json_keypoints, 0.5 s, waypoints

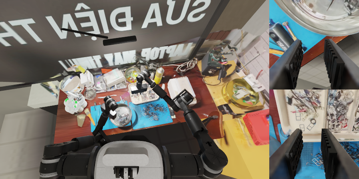R 557 -60 143, 1 1 -100, 21 -98 -1, 21. L 331 211 137, -24 13 -96, -58 -81 3, 25. Camera 72 -38 1249, 43 2 -90, 0 -100 -2
{"right": {"points": [556.1, -60.4, 263.4, 552.5, -39.4, 143.6, 561.1, -79.7, 143.3]}, "left": {"points": [360.1, 194.5, 252.4, 318.0, 192.4, 137.9, 343.9, 228.7, 136.4]}}

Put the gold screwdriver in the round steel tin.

{"right": {"points": [556.1, -60.0, 263.6, 552.5, -39.1, 143.7, 561.1, -79.4, 143.5]}, "left": {"points": [359.1, 260.1, 192.4, 310.1, 252.2, 80.9, 325.0, 293.3, 80.0]}}
